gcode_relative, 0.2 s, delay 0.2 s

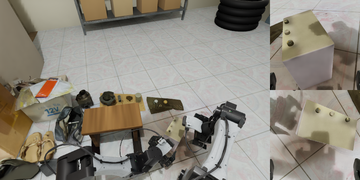R 185 -300 242, 34 32 -88, 91 -37 22, 98. L 171 -186 147, 58 -72 -37, -80 -58 -12, 98. Camera -120 -25 877, 70 -2 -72, -7 -100 -4

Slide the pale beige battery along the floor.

T1 G91 G1 X-1.6 Y1.4 Z-1.3 A-0.1 B0.2 C0.6 S98.2
T2 G91 G1 X4.3 Y-3.3 Z-2.4 A-0.6 B0.3 C0.2 S98.2
